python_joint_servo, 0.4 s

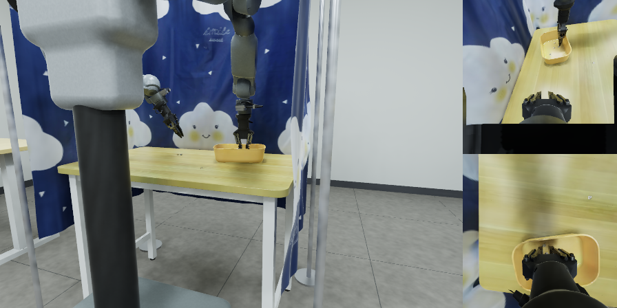R joints 35 73 -130 62 -27 37 -7, 579 -222 30, 7 1 -100, -17 98 0, 20. L joints 4 -53 37 -69 -9 24 53, 607 119 108, 24 -46 -85, -97 -19 -17, 26. Camera -587 -595 265, 92 34 -18, 35 -94 -1
right.servo_j([0.612, 1.281, -2.262, 1.087, -0.468, 0.639, -0.130])
right.gripper.move(0.020)
left.servo_j([0.077, -0.929, 0.644, -1.205, -0.150, 0.420, 0.919])
left.gripper.move(0.026)

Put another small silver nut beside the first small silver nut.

right.servo_j([0.580, 1.288, -2.263, 1.058, -0.473, 0.632, -0.123])
right.gripper.move(0.021)
left.servo_j([0.075, -0.929, 0.640, -1.218, -0.152, 0.431, 0.917])
left.gripper.move(0.027)
